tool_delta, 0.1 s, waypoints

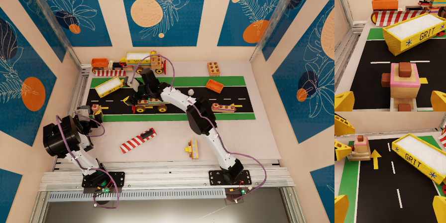R -219 819 589, -89 44 14, 14 -4 99, 87. L -419 880 504, 1 27 96, 100 0 -1, 75. Camera 943, 0 87 50, 100 0 0

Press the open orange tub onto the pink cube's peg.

R494527464500498500499 L504505472497501501501
